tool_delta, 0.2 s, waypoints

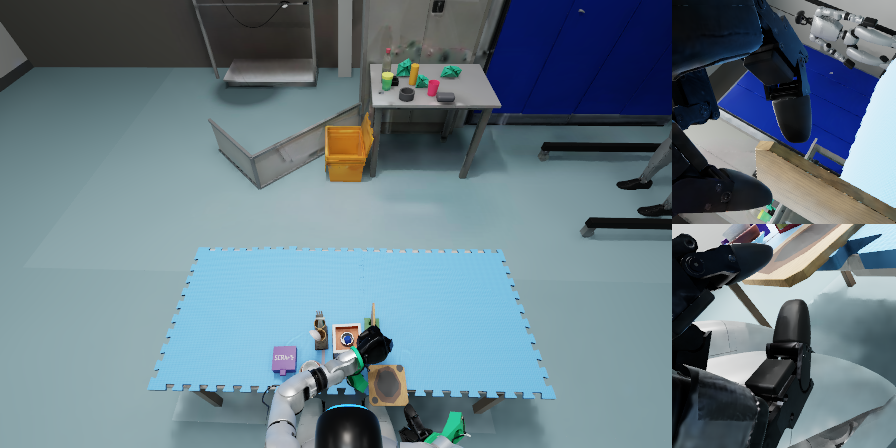R 187 1167 210, -49 -1 87, -1 100 1, 28, tips -3 64 134, -3 100 132, -43 38 56. L 91 1060 402, 3 49 87, -100 -2 5, 33, tips 10 -66 133, 8 -103 134, -38 -38 67. Camera 1182, -2 77 64, 100 3 0

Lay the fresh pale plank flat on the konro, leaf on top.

R500500500499500501506t500501500i500500500 L499501508500500500467t501493498i501505498
